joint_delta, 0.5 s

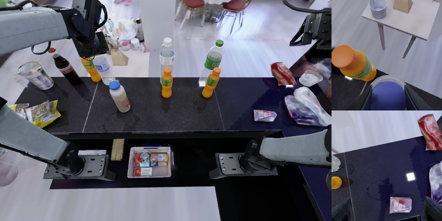R joints -25 74 95 -78 -7 -11, 269 -411 323, 54 -11 -83, -20 -98 0, 70. L joints -15 92 74 -37 -26 -31, 415 273 189, 61 29 -74, 41 -91 -2, 30. Camera -88 0 554, 51 -2 -86, -2 -100 2

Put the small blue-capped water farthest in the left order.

R500500500500500500499 L500488514500481499470
